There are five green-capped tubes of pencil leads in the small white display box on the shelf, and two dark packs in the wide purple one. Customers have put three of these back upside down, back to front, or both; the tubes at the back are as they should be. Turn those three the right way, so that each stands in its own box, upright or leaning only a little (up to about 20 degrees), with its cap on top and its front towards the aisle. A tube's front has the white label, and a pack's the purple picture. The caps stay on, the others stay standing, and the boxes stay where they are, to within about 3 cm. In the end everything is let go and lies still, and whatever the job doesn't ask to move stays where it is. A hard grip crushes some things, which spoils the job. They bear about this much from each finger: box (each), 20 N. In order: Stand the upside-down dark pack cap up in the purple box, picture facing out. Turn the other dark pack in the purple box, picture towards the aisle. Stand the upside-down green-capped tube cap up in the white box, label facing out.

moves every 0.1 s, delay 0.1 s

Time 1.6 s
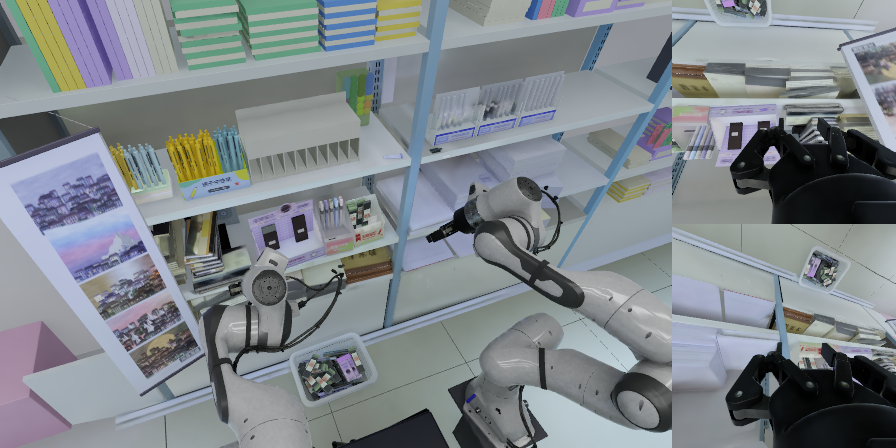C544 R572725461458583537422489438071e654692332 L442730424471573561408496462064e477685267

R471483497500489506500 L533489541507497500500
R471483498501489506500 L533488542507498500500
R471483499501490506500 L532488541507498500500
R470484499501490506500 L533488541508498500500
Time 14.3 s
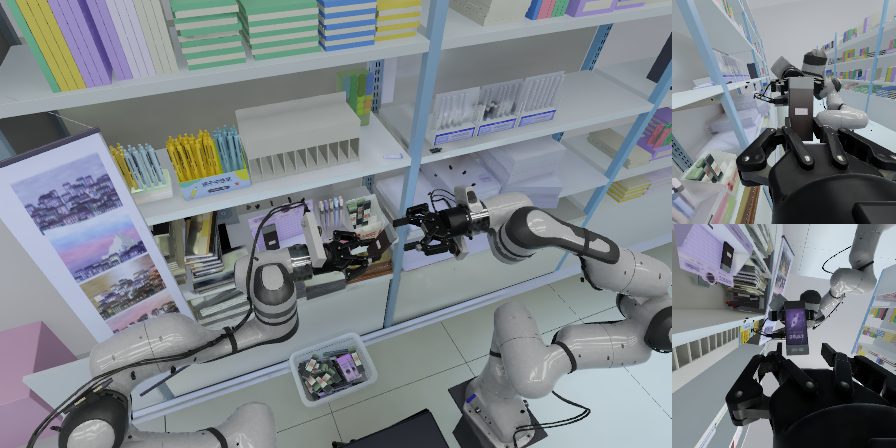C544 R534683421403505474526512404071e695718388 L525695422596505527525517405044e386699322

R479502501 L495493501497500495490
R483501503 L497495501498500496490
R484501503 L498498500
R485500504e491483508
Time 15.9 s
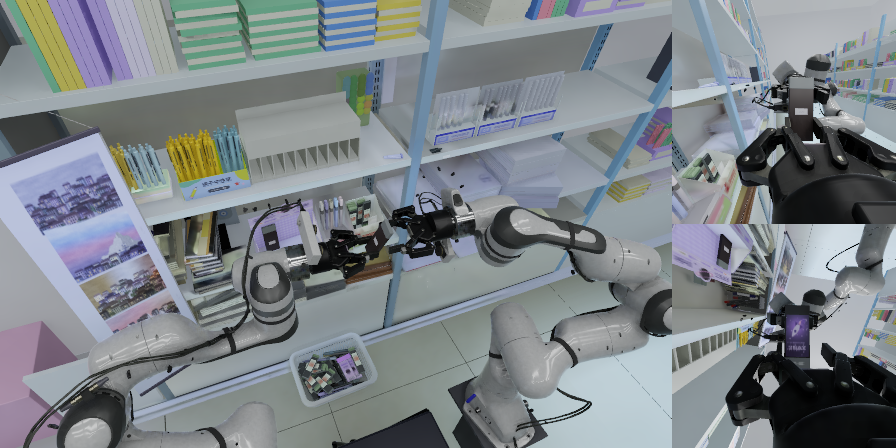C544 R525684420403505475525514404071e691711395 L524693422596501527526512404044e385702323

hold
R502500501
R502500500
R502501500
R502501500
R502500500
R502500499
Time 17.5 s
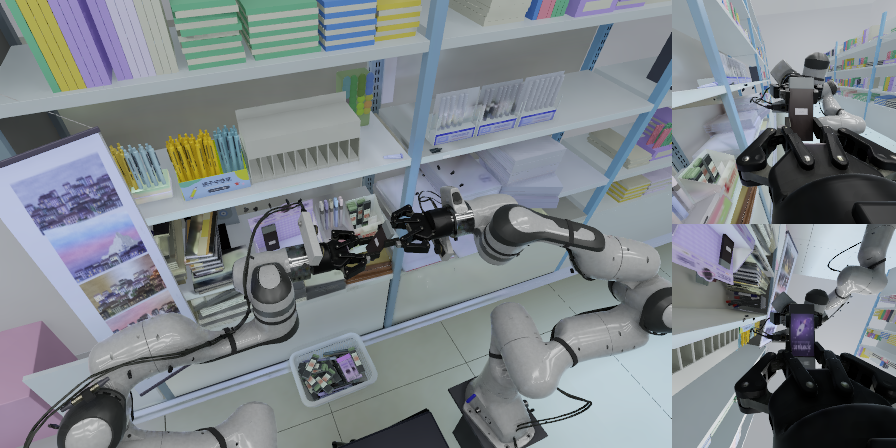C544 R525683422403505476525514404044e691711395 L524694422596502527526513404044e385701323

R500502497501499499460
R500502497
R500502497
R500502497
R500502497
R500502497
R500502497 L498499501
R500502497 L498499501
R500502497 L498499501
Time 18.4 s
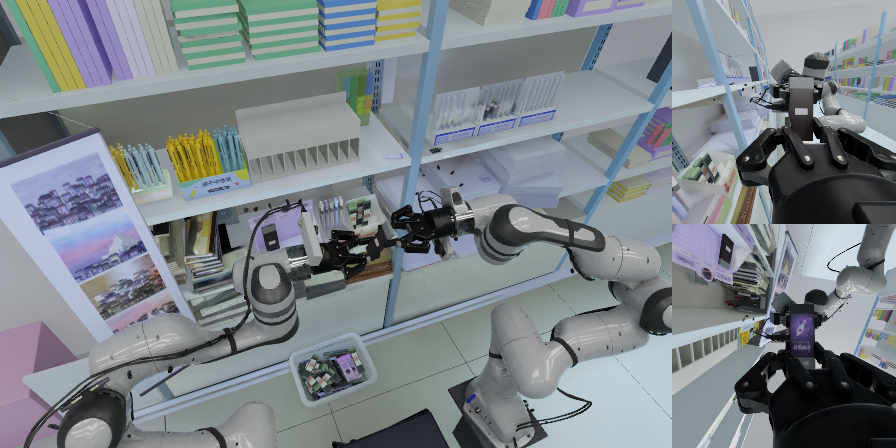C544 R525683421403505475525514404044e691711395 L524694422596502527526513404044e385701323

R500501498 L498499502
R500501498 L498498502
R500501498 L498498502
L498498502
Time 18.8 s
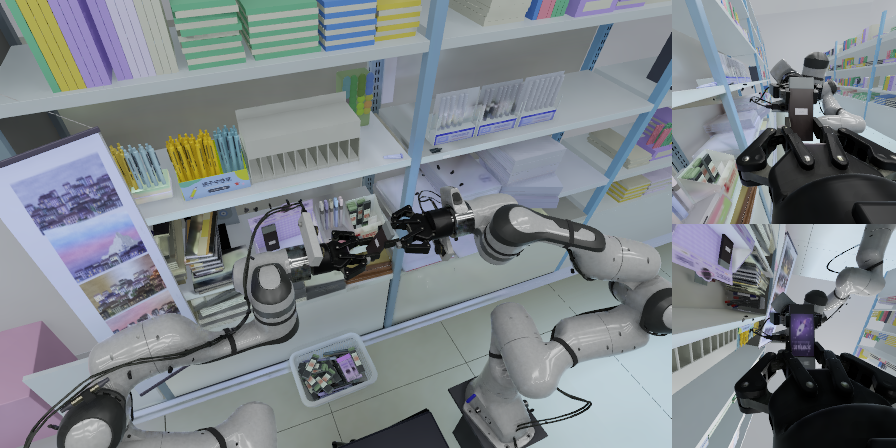C544 R525684421403505475526515404044e691711395 L524694422596502526526514404044e385701323

L498498502
L498498502
L498498502
L498498503
L498498503
L498498503500500500521
L498498503500500500521
L498498503500500500521
L499498503500500500514
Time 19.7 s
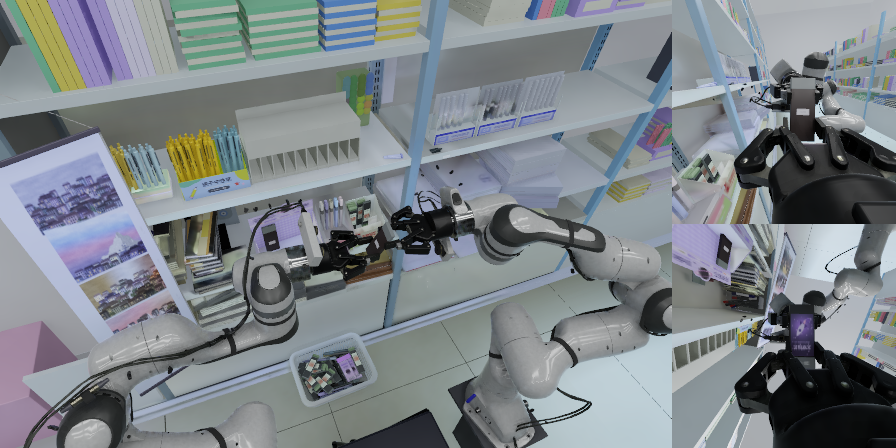C544 R525684420404506474527515405044e691711395 L524694422596502527526514404056e385701323

R500499504
R500499505 L502501500
R500499505 L502501500
R500499505 L502501500
R500499505 L502501500
R500499504 L503501499
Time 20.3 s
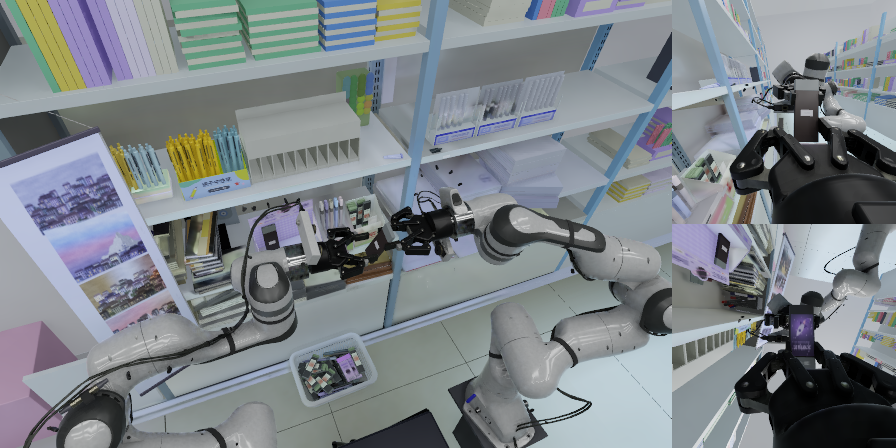C544 R525684420404506473527515405044e691711395 L523693423596501527526514404065e385701322

R500499503 L503502498
R500499503 L503502498
R500500502 L490502493
L477502489
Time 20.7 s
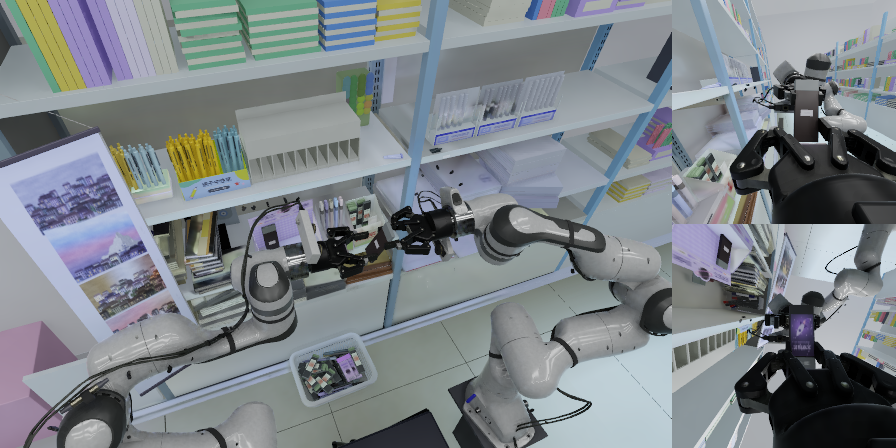C544 R525684420404506474526515405044e691710394 L523693423596501527527513405065e385701321

R497503505498503496490 L462503487505498504500
R495506509498506492490 L452505486509496507500
R493507511498507491490 L459506482510496507500
R489512518499510485490 L464509479514496510500
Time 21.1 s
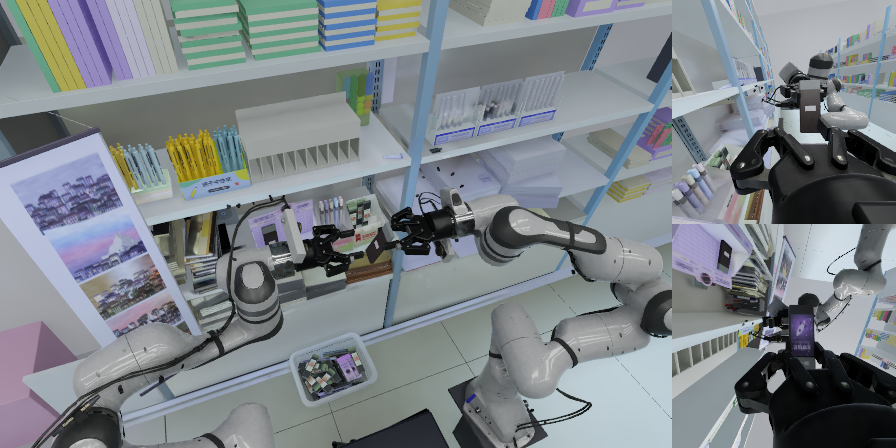C544 R525685421403508476525512404044e690709392 L512692424595503530529518406065e385701312

R485517522498512481490 L469511480517496513500
R481519526498515478490 L470512481520495516500
R478519529497517476490 L469512482523495517500
R475519531497519477490 L468513483523495518500
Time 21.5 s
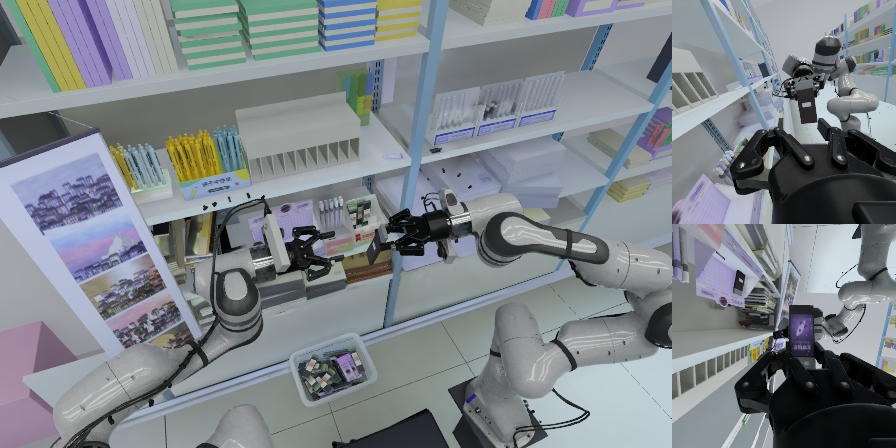C544 R523690424403522488514506401044e686701381 L500693423592509538533534412065e386702298

R473519533497519477490 L467513483524496519500
R471519533497520479490 L467513484524496520500
R469519533496521481490 L467512484523497521500
R467518533497523484490 L468512484523497521500
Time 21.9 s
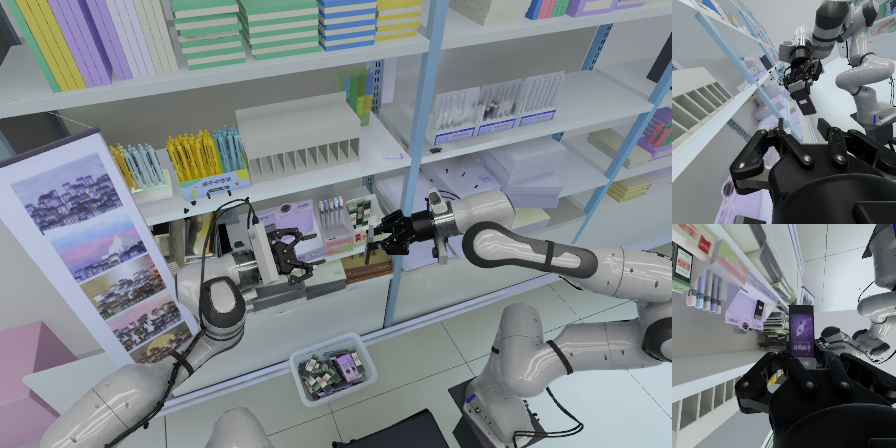C544 R518698431409542506494501400044e673688367 L488695423587517547530557424065e390703286

R465516534498524486490 L469512485522498522500
R463515535499526489490 L469512485522498523500
R461514535499527492490 L470512485521499523500
R459514534500527495490 L470512486521499524500
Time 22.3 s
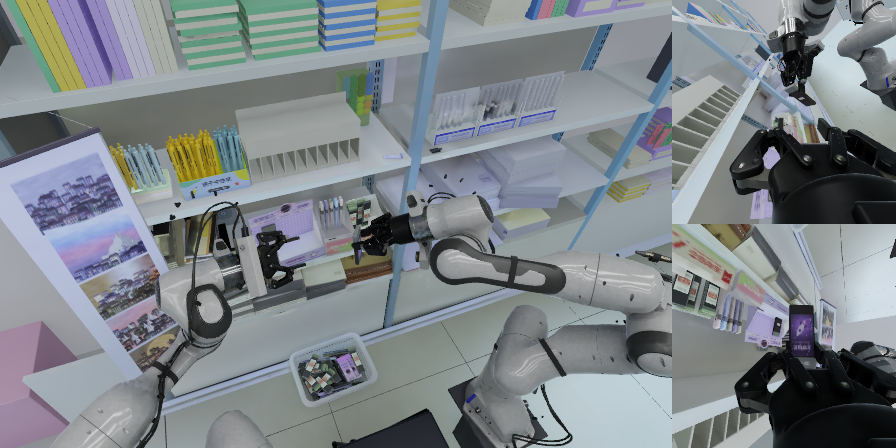C544 R510705439420555526470500405044e656679357 L475697422580524555520576438065e394704276

R457513533501527498490 L470512486520500524500
R456512532502527501490 L470512487520500525500
R455511531503526503490 L470511487519500525500
R454510530504526505490 L471511487519501526500
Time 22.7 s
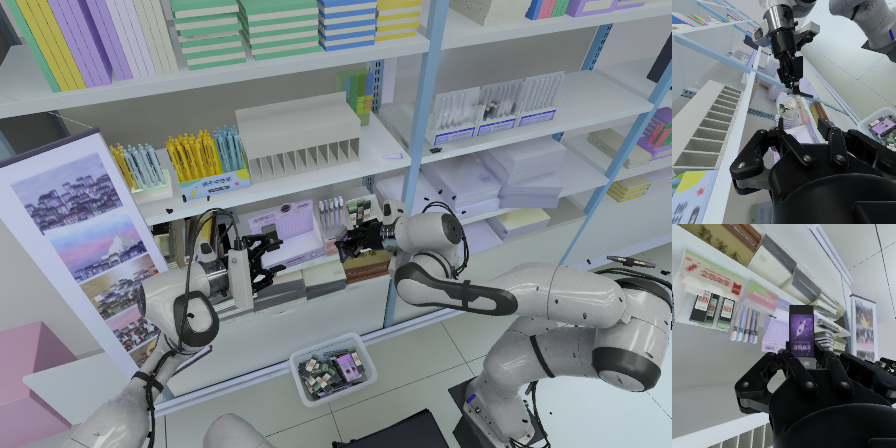C544 R500713447433557547444502418044e634674349 L463699422572531562503588452065e399706268

R454509530504526506490 L471510488518501526500
R454508529505525507490 L471510488517502526500
R455506528506525507490 L471510489516503527500
R457504529507523507490 L474509489514503525500
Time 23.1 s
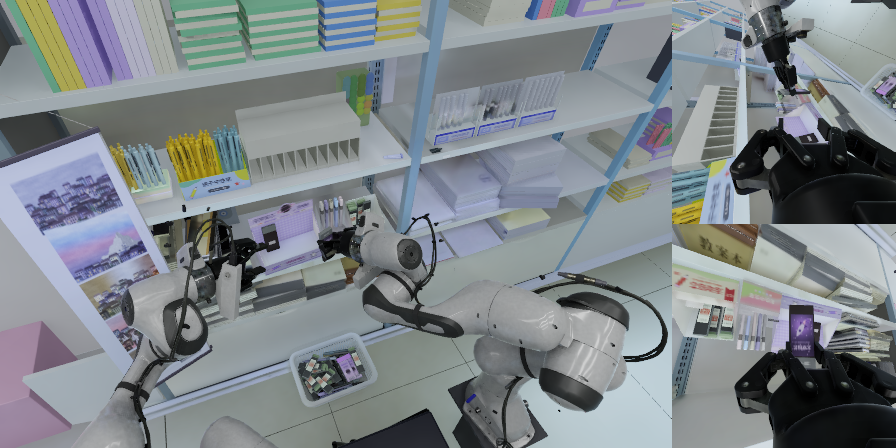C544 R489721455446553565423501436044e609677341 L452701421562538569481592466065e403707262

R460501530508522506490 L476508491513503523500
R467496524507517505490 L483506492510503518500
R472493524506512503490 L493504493507504512500
R475490522505507502490 L501503493505504507500
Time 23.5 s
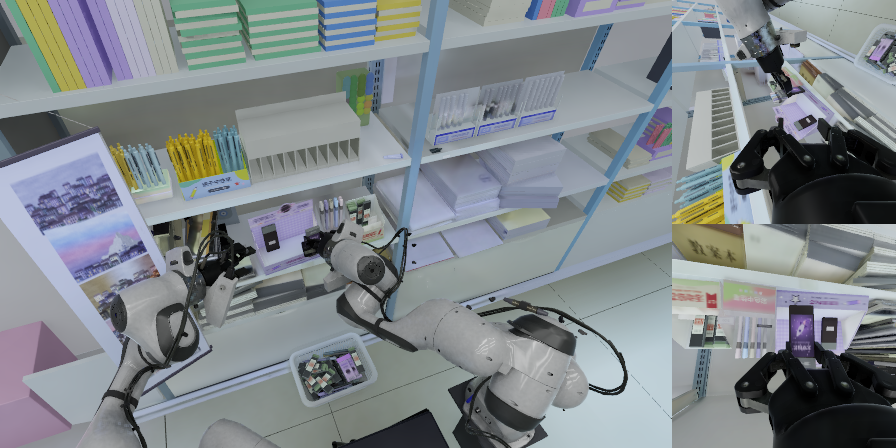C544 R479727464458548577412499453044e587687337 L443703420554542573463590475065e407708259

R476488520503504501490 L505502494503504504500
R478487516502502501490 L507502494503504503500
R479486513 L507502494503504503500
R480486509 L507502494503503503500
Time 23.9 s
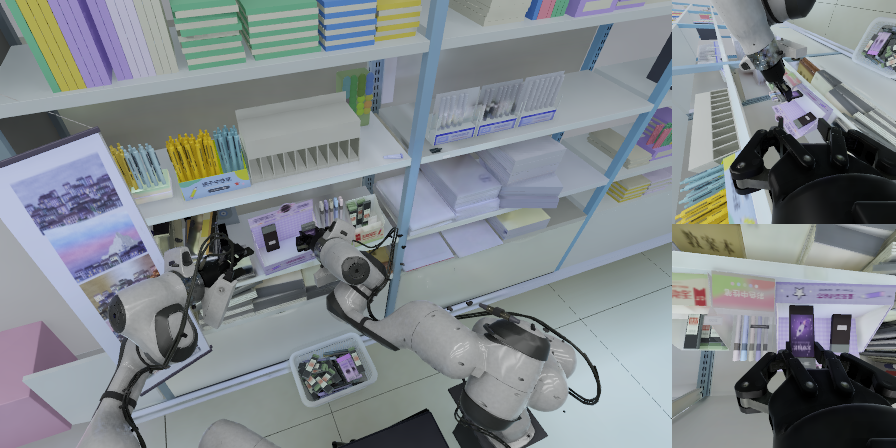C544 R476729470463546581409500458044e578691338 L442703420553543573461589477065e407708258

R481486507 L507502494502503502500
R482486505 L507501495
R482486505 L506501496
R482486504 L504500498
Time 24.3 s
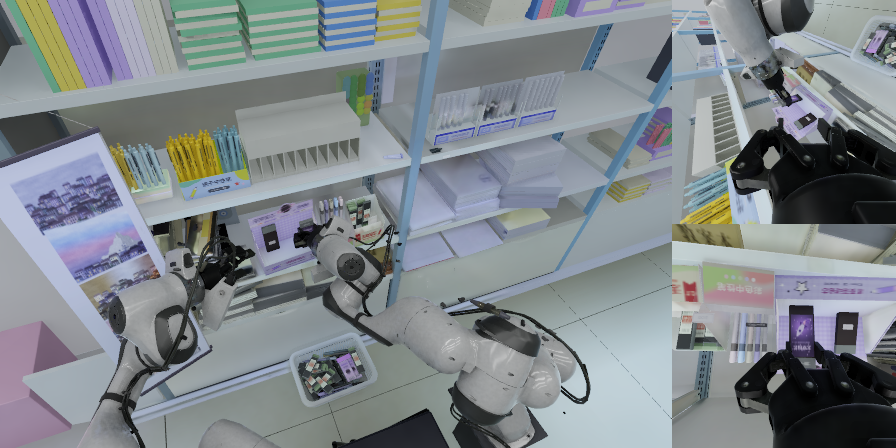C544 R475729475464545581409500459044e574692341 L443704419554543573458588479065e407709258

R482486504501498502490 L503500499
R483486502501498502490
R484485500501497502490
R484483498501497502490
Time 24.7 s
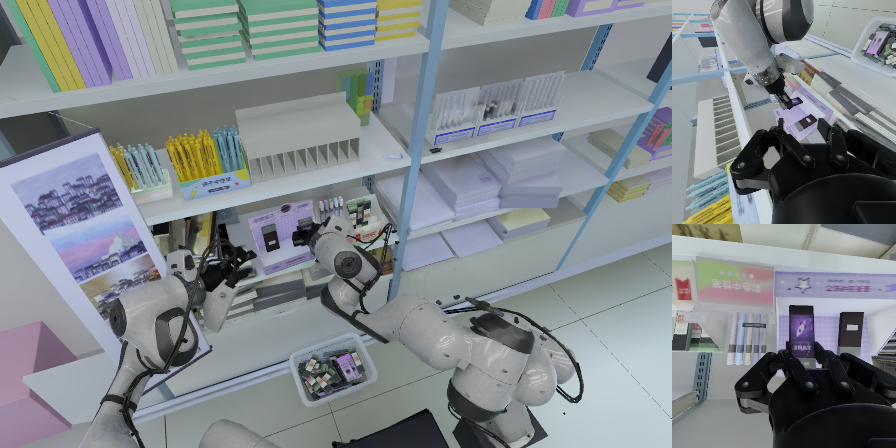C544 R474730477464546582408501460044e572692342 L444704418554542572458588480065e406710257

R485483496501497502490
R485483496501497503490
R485483496501497502490
R488485497501497502490
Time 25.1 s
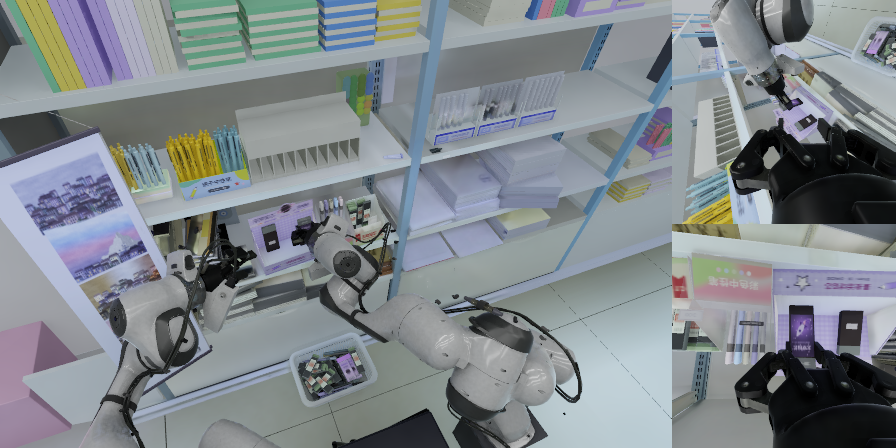C544 R472729477464545582409501459044e572693343 L444704418554542572458588480065e406710257

R492490498
R496495499
hold
L499499502
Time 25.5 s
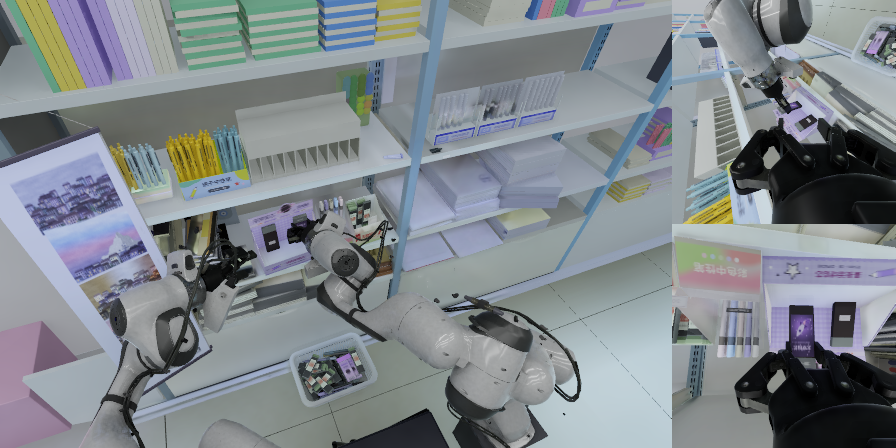C544 R470726476462544581409499458044e572692343 L444704418554542572457588480065e406710257

L499500502
L499500502
L499500502
L499500502
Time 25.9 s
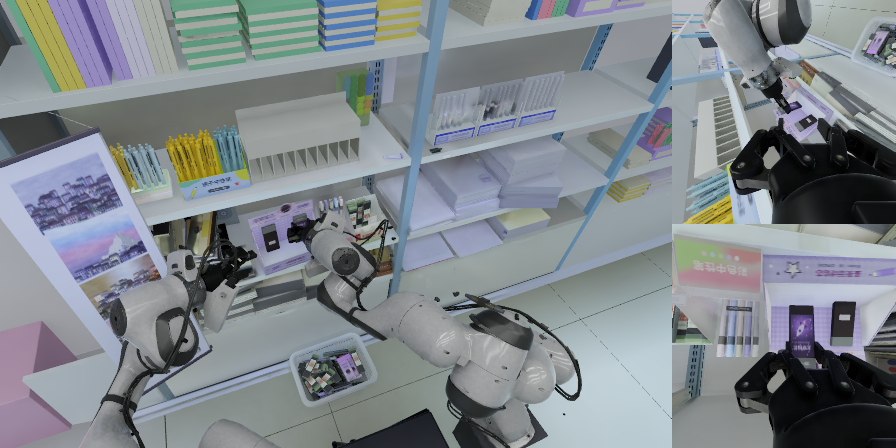C544 R470726477461544581410499457044e572692344 L444704418554542572457588480065e406710257

R501502499 L499500502
L499499502
L499499501
hold
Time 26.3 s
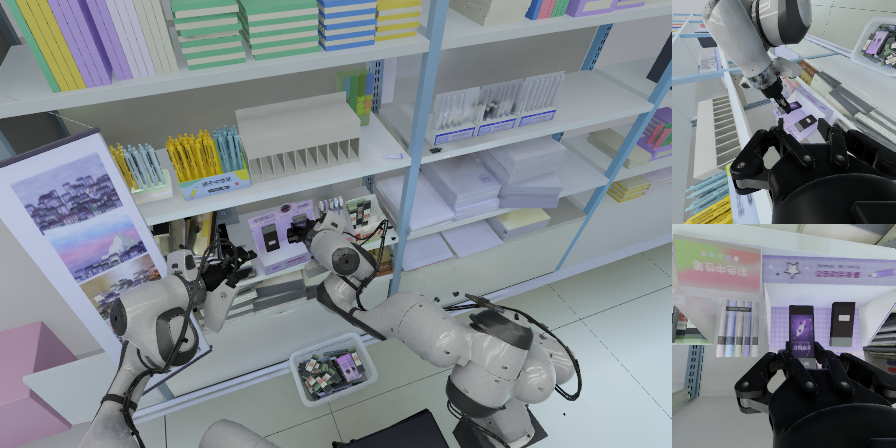C544 R469726476461544581410499457044e572692344 L444704418554543572457588480065e407710257

hold
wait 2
R499508505496501499490
R497514510494501497490
R496515511493501497490
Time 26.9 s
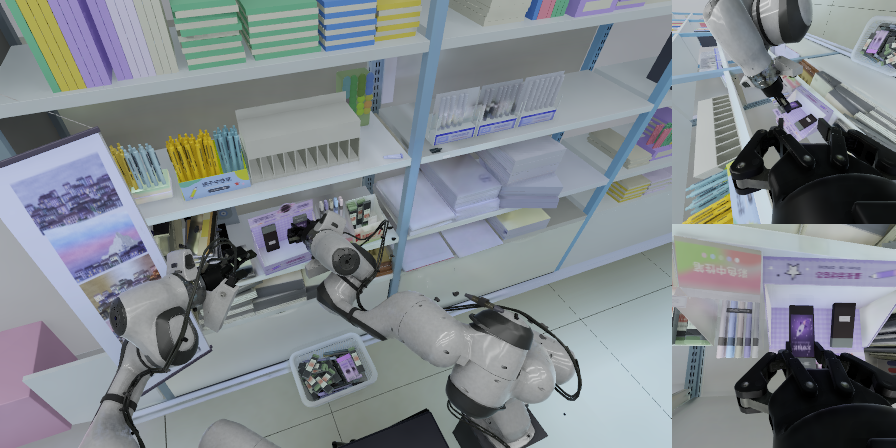C544 R470727477461545581410499457044e572692344 L444704419554543573457588480065e407710258

R494514512492501496490
R492510511492500497490
R491508509493500497490
R492507508493500497490
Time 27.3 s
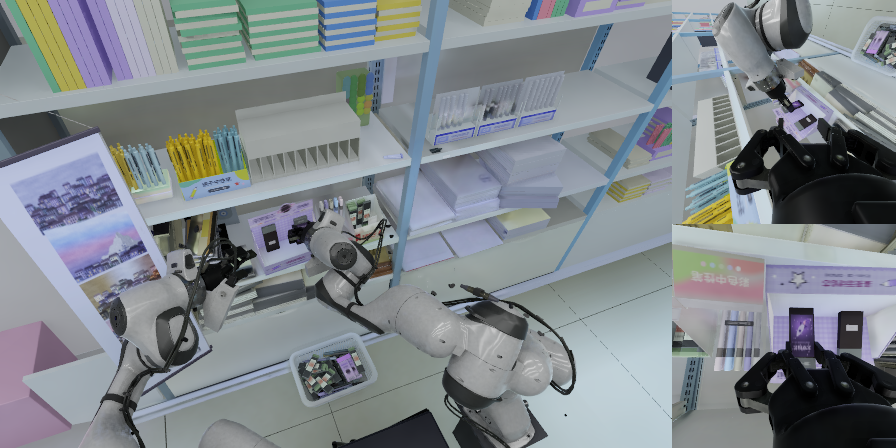C544 R470732480463550579409499458044e571690348 L444704419554543573458588480065e407709258

R492507507494500497490
R493504504495500497490
R494505502496500498490
R496506500497500498490
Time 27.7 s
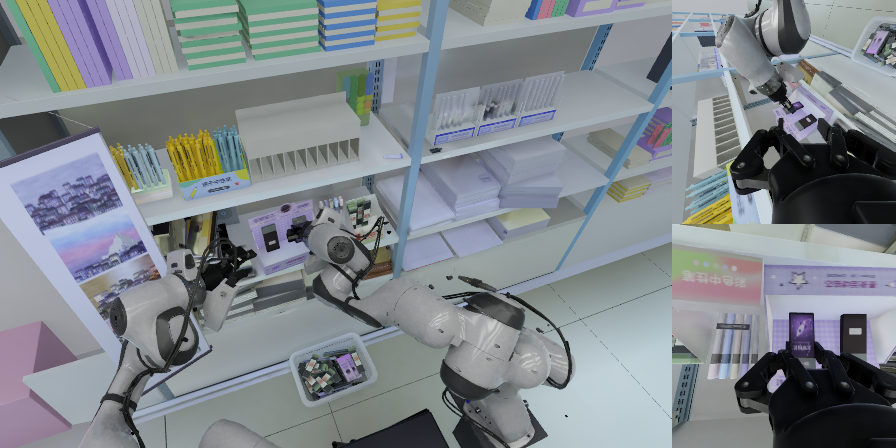C544 R469734482463553576410499457044e570689351 L444704419554543573458588480065e407709258

R496506500
R497505500
R498503501
R498501502
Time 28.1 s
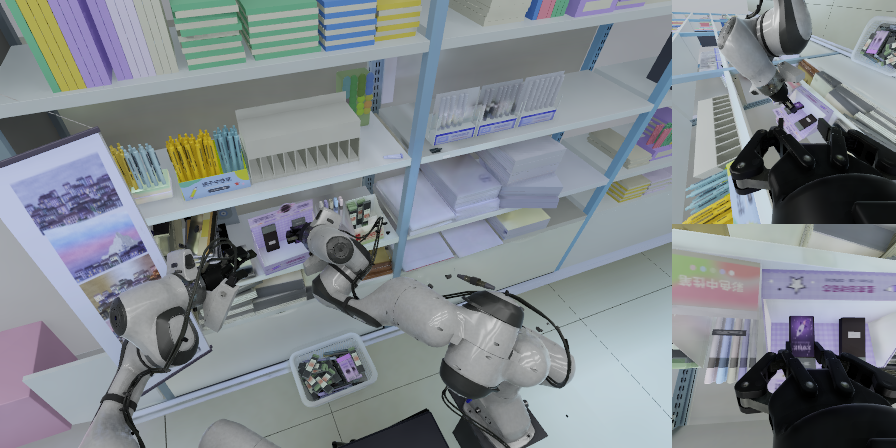C544 R468736481463554576410499457044e570689352 L444704419554543573458588480065e407709258

R498500502
R498500502
R498500501
hold
hold
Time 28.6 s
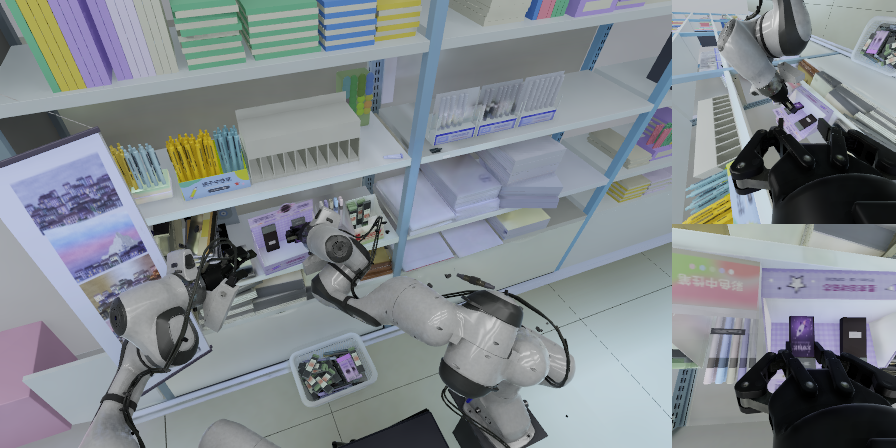C544 R468736482464555575409499457044e570689353 L444704419554543573458588480065e407709258

hold
hold
hold
hold
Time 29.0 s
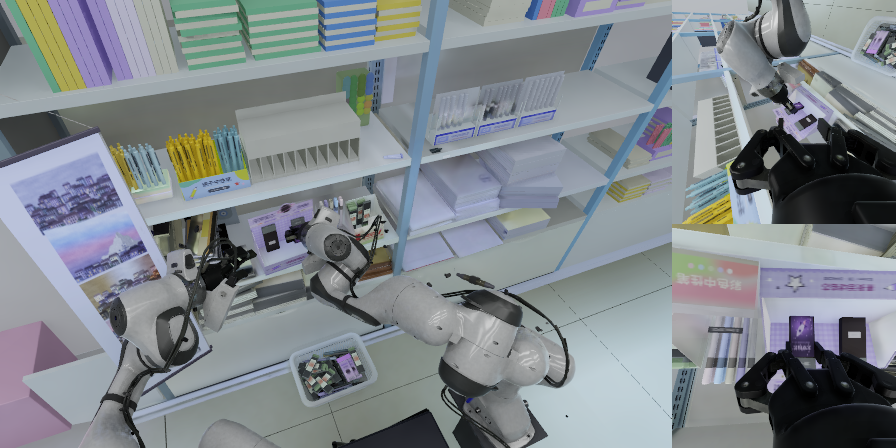C544 R468736482464556575409499458044e570689353 L444704419554543573458588480065e407709258

R501500500500500500520
R501500500500500500520
R501500500500500500520
R501500500500500500513
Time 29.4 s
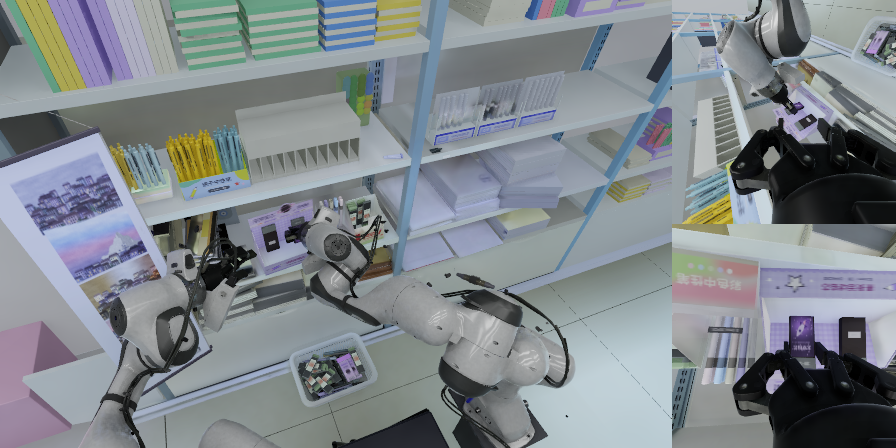C544 R467736482464556575409499458055e570689353 L444704419554543573458588480065e407709258

hold
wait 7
R504495492
R508489484
R514484472
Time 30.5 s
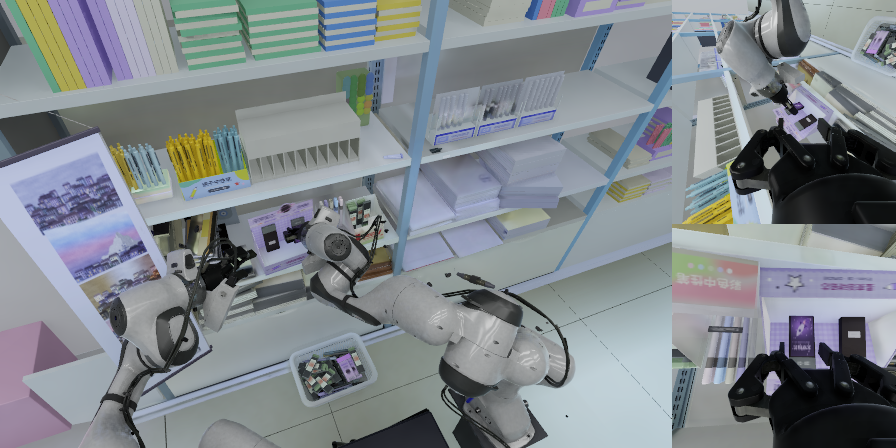C544 R468735481464556575409499457064e570688352 L444704419554543573458588480065e407709258

R520482462
R518488468
R521492465501501500508
R524495465502502500508
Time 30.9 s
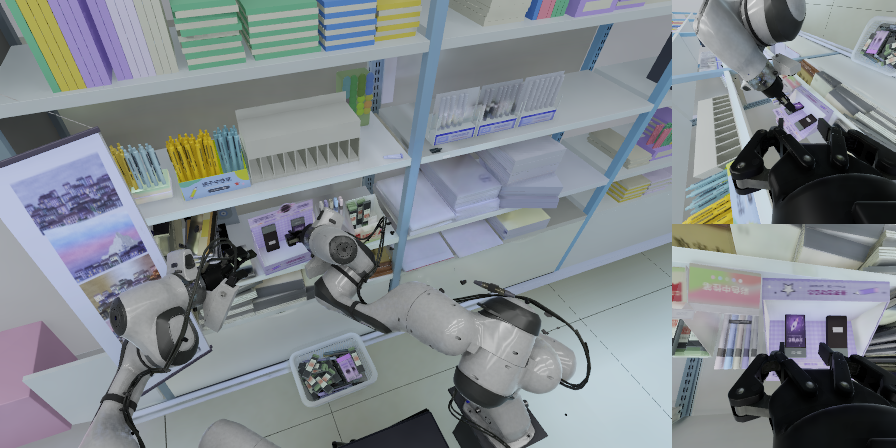C544 R470730472463557574410498456065e577687346 L444704419554543573458588480065e407709258

R527495463502502500505
R533491462502500499500
R538487463502497499500
R539485467501495499500
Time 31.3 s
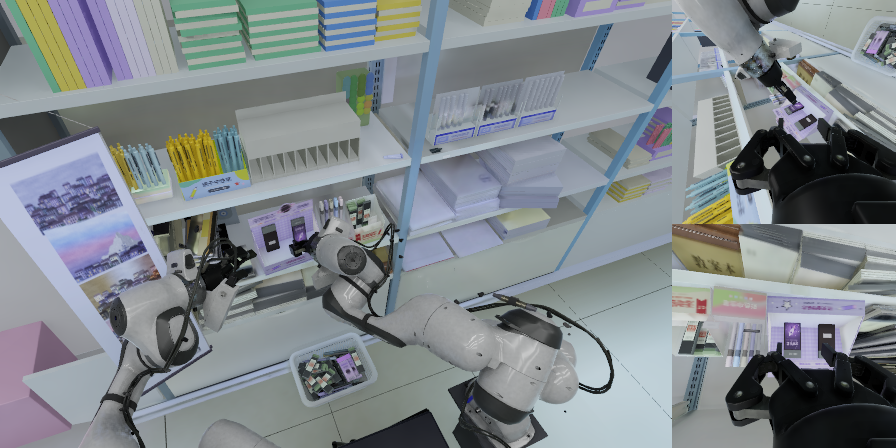C544 R475730462463558573411500454072e585686339 L444704419554543573458588480065e407709258

R544482474500490498500e560486486 L501504506502498505500
R547481479500485497500 L502508512503496511500
R540485486499486498500 L502510513503495512500
R539488487498483498500 L501516518503493518500
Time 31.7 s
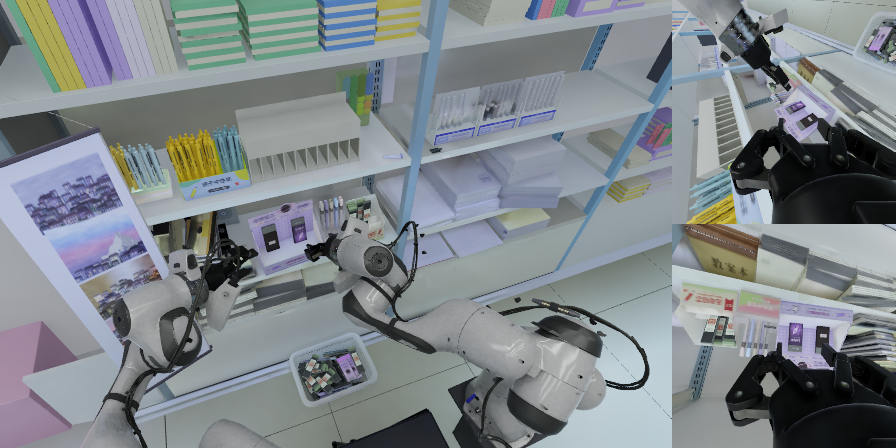C544 R487724455458559569416504446072e600683335 L445703419552542574456588481065e407708258

R538488488498481497500 L498520522503491523500
R530488490499484499500 L495519519502492521500
R532485489499482500500 L494521522501491523500
R535483487500481500500 L493521524500491525500
